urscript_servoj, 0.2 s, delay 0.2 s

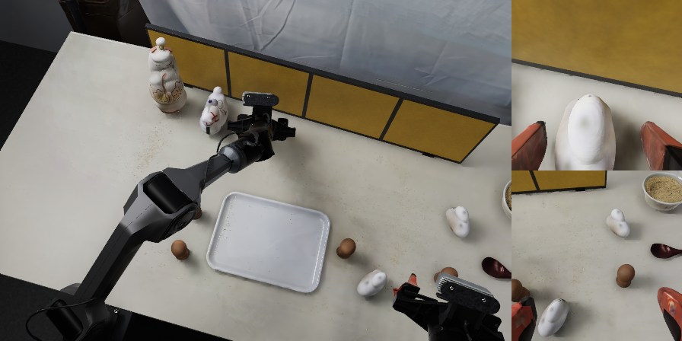R joints -7 35 -31 0 43 0, 203 -320 227, 74 -10 -66, -12 -99 2, 99. L joints -31 144 -110 46 34 -71, 571 90 27, 68 12 -72, 16 -99 -2, 70. Camera -8 -48 985, 42 11 -90, 26 -97 0
servoj([-0.1187, 0.6068, -0.5350, 0.0007, 0.7510, 0.0011]) # right
rq_move(3) # right
servoj([-0.5400, 2.5181, -1.9177, 0.8013, 0.5976, -1.2355]) # left
rq_move(75) # left

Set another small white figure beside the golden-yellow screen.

servoj([-0.2068, 0.5984, -0.5379, 0.0191, 0.7467, -0.0268]) # right
rq_move(1) # right
servoj([-0.6023, 2.3602, -1.8994, 0.7040, 0.7023, -1.1112]) # left
rq_move(72) # left
